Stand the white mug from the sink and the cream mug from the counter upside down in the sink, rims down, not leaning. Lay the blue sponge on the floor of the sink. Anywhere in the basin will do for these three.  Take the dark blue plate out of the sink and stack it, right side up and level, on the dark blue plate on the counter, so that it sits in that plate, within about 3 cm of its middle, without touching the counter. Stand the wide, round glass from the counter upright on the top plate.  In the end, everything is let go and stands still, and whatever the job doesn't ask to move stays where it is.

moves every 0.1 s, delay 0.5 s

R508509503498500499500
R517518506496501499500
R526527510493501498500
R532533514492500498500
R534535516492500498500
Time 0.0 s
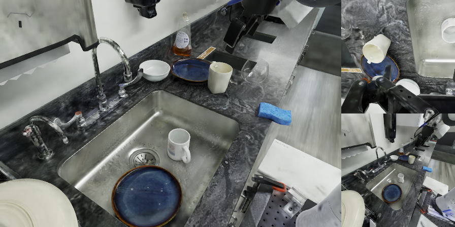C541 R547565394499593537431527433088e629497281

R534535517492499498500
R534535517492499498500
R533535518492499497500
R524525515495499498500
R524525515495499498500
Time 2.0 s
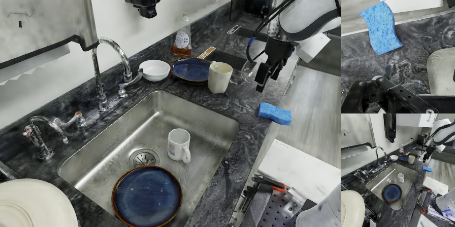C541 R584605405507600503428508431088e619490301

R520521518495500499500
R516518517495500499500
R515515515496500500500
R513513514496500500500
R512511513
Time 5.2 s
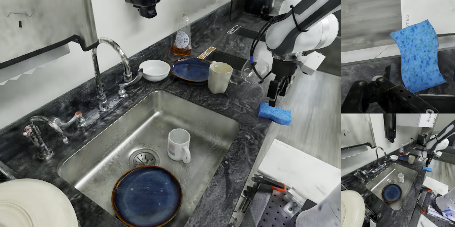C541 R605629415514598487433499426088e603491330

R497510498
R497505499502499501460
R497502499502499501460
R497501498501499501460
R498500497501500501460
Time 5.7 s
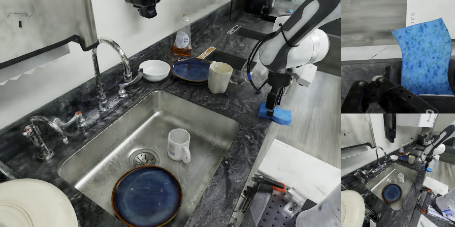C541 R605639414516598487440499420088e598494336

R499499497500500501460
R499499497500500500460
R499499497500500500460
R499499497500500500460
R500499497
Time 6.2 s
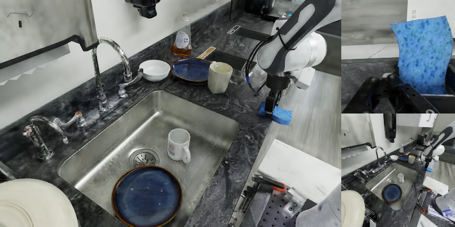C541 R605641415515598488441500420065e597494338

R500499498
hold
hold
R501488501
R501477501
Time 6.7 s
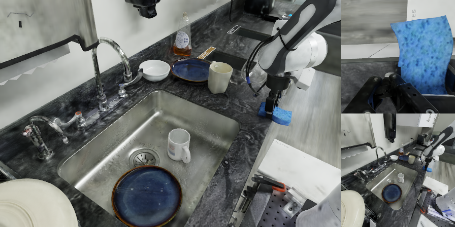C541 R604641415515598489441500420063e598494338

R495465501501506500490
R489456500501512500490
R476462501501517500490
R464472503501518499490
R456483504501518498490
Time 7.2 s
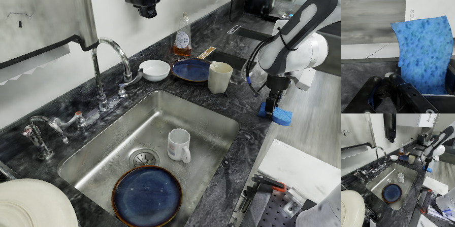C541 R604641414515598489441500420062e598494337

R451492504500519498490
R449497505499519499490
R449498506499519499490
R464500507498515498490
R464501508498515498490
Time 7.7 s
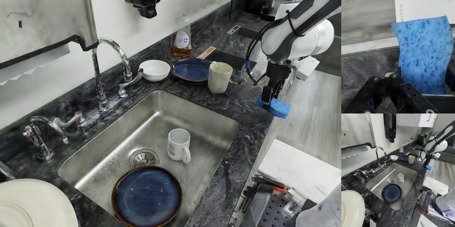C541 R597630414510599491430500428062e603491329

R461502508498516498490
R454501509498518498490
R463502508498514498490
R461502508498515498490
R459503508498516498490
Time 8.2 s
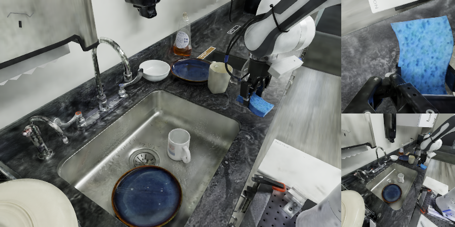C541 R581628414507599491419501442062e600491328

R453502508498518499490
R462502507497514498490
R460503507497514498490
R458503507497516498490
R451503507497518498490
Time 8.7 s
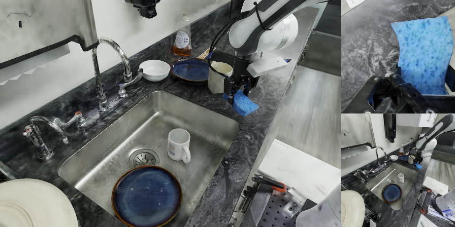C541 R566628416505600491409501457062e595492331

R461503506497514498490
R459504506497514498490
R457504507497515498490
R451504507497518499490
R460504506497514498490
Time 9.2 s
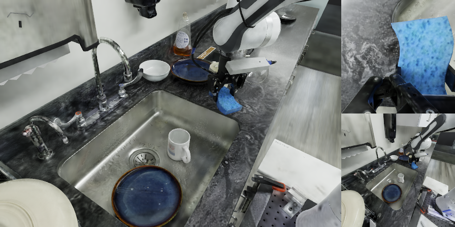C541 R553628417502600491404499474062e590494333

R458505506497514498490
R455505506497515498490
R449504506496518498490
R459504505496514498490
R457505505496514498490
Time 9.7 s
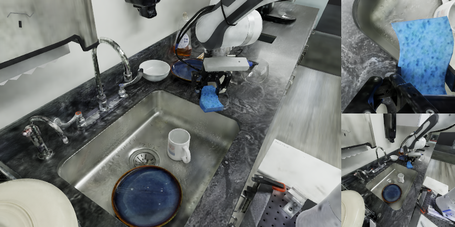C541 R538628418499600491400498490062e585496336

R455506505497515498490
R449505505496517498490
R459506504497513498490
R457510504496515498490
R456515505496518498490
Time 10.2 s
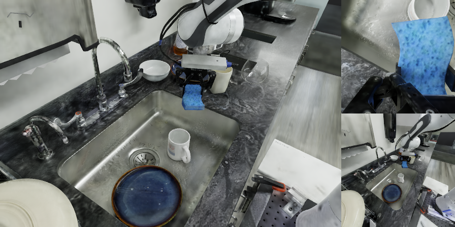C541 R524627419497600491400497507062e579499339

R457516504496518499490
R461528504496519498490
R466539503495521498490
R473540504496519499490
R480547505497518499490
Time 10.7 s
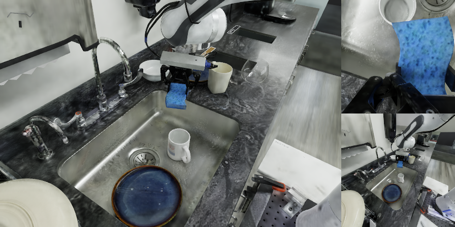C541 R510628421494599491403496523062e572503341

R485551506498518499490
R488554505498519499490
R489542504498514499490
R489543504498514500490
R489544505498515500490
